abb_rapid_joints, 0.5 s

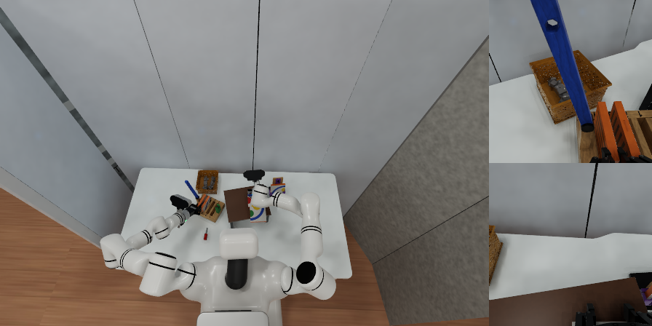R joints 77 96 -149 -69 -129 -62 250, 493 -58 139, 49 4 -87, 7 -100 -1, 40. L joints -15 -77 141 88 -18 -14 -49, 419 246 82, 65 -29 -70, -40 -92 0, 11. Camera -158 -34 1384, 55 3 -83, 4 -100 -1
T_ROB_R: MoveAbsJ [77.0,95.9,-148.5,-68.7,-128.6,-62.4,250.1], vmax, fine, tool0;
T_ROB_R: g_MoveTo 39.7;
T_ROB_L: MoveAbsJ [-15.1,-77.0,140.5,87.8,-17.8,-14.1,-48.6], vmax, fine, tool0;
T_ROB_L: g_MoveTo 10.9;

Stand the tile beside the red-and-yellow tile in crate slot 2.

T_ROB_R: g_MoveTo 39.6;
T_ROB_L: MoveAbsJ [-14.6,-77.1,140.5,87.9,-17.9,-14.1,-48.5], vmax, fine, tool0;
T_ROB_L: g_MoveTo 25.9;
